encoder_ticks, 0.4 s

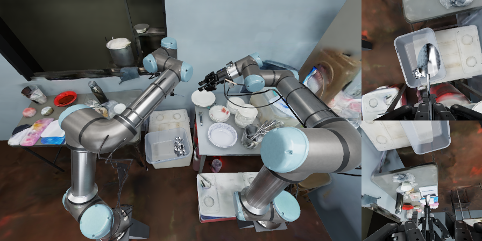R joints 84 -82 90 -104 -35 -82, 600 -107 399, 14 81 -57, -98 18 0, 45. L joints 51 -59 51 -82 -90 61, 630 60 331, 0 1 -100, 99 -17 0, 5. Camera -97 50 971, 62 -3 -78, -7 -100 -1
3004,1120,3070,860,1648,1112,45,2628,1374,2630,1120,1023,2740,5

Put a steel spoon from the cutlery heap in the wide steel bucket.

3040,1155,3073,779,1640,1164,45,2627,1375,2626,1123,1023,2742,0
